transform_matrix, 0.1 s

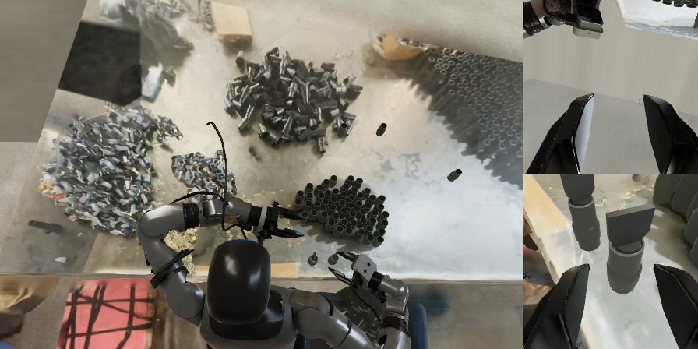R 135 -234 29, 49 78 -38, 85 -53 -1, 47. L 191 -119 182, -15 -97 -17, 98 -12 -17, 39. Camera -46 -38 990, 42 2 -91, 2 -100 -1
right matrix: 0.211 0.846 0.489 0.135 0.317 -0.533 0.785 -0.234 0.925 -0.011 -0.381 0.029; gripper: 0.047
left matrix: -0.143 0.978 -0.154 0.191 0.193 -0.125 -0.973 -0.119 -0.971 -0.169 -0.171 0.182; gripper: 0.039

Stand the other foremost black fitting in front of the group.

right matrix: 0.211 0.847 0.489 0.132 0.317 -0.532 0.785 -0.238 0.925 -0.011 -0.380 0.031; gripper: 0.048
left matrix: -0.143 0.978 -0.154 0.191 0.193 -0.125 -0.973 -0.120 -0.971 -0.169 -0.171 0.182; gripper: 0.040
